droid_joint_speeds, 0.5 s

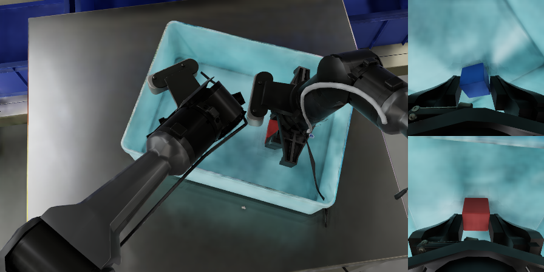R joints 19 106 -74 16 52 -61, 358 -128 31, 12 26 -96, -94 34 -2, 34. L joints -46 126 -104 23 64 -73, 395 12 26, 36 12 -93, -33 94 -1, 42. Camera 66 29 763, 38 -5 -92, -14 -99 0

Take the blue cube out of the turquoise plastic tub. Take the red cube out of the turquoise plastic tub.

[0.16, -0.30, -0.20, -0.17, 0.37, 0.80, 0.76, 0.06, -0.37, 0.01, -0.11, 0.02, 0.46, 0.76]
